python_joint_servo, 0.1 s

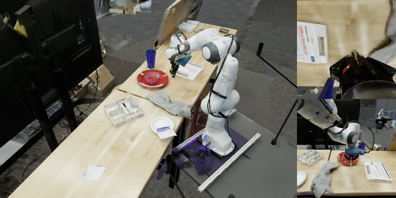R joints -13 0 0 -129 0 130 -34, 508 -114 101, 0 -1 -100, -36 93 -1, 14. Camera -609 1066 1231, 59 -49 -65, -64 -77 0
arm.servo_j([-0.221, -0.001, 0.000, -2.260, -0.003, 2.268, -0.596])
arm.gripper.move(0.014)

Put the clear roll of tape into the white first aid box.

arm.servo_j([-0.170, -0.065, 0.047, -2.275, -0.038, 2.245, -0.443])
arm.gripper.move(0.000)
